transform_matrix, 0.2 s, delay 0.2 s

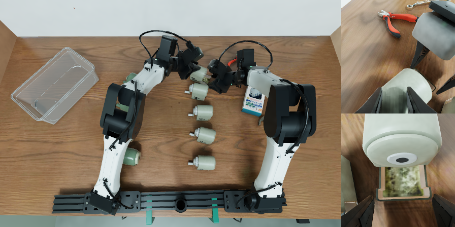R 498 -144 24, 33 59 -74, 87 -50 -1, 56. L 535 -73 90, 29 -81 -52, -94 -35 2, 25. Camera 57 31 795, 35 1 -94, 0 -100 -1
right matrix: 0.375 0.865 0.332 0.498 0.635 -0.501 0.589 -0.144 0.675 -0.010 -0.737 0.024; gripper: 0.056
left matrix: 0.198 -0.937 0.288 0.535 -0.478 -0.349 -0.806 -0.073 0.855 0.022 -0.518 0.090; gripper: 0.025

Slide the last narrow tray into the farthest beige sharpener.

right matrix: 0.350 0.867 0.356 0.485 0.602 -0.499 0.624 -0.157 0.718 -0.004 -0.696 0.032; gripper: 0.032
left matrix: 0.247 -0.930 0.271 0.529 -0.510 -0.363 -0.780 -0.067 0.824 0.054 -0.564 0.061
